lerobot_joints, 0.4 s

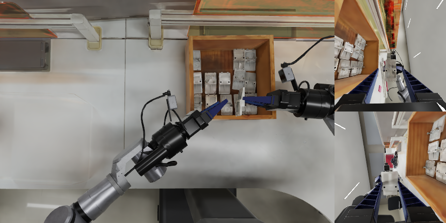R joints -33 -47 36 -76 -148 63 -107, 377 -43 242, 15 99 -6, 0 -6 -100, 44. L joints -9 54 -42 -116 26 -11 -8, 365 29 245, 63 -77 -5, 0 -7 100, 71. Camera 303 204 952, 5 -2 -100, 0 -100 2
{"right_j1.pos": -32.5, "right_j2.pos": -46.9, "right_j3.pos": 36.1, "right_j4.pos": -75.9, "right_j5.pos": -147.7, "right_j6.pos": 62.6, "right_j7.pos": -107.1, "right_grip.pos": 43, "left_j1.pos": -8.9, "left_j2.pos": 53.7, "left_j3.pos": -42.4, "left_j4.pos": -115.8, "left_j5.pos": 25.9, "left_j6.pos": -11.1, "left_j7.pos": -7.7, "left_grip.pos": 69}

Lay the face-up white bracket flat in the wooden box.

{"right_j1.pos": -33.3, "right_j2.pos": -42.8, "right_j3.pos": 34.3, "right_j4.pos": -72.5, "right_j5.pos": -146.1, "right_j6.pos": 64.9, "right_j7.pos": -106.8, "right_grip.pos": 27, "left_j1.pos": -8.6, "left_j2.pos": 53.2, "left_j3.pos": -43.2, "left_j4.pos": -114.1, "left_j5.pos": 26.1, "left_j6.pos": -14.5, "left_j7.pos": -8.3, "left_grip.pos": 70}
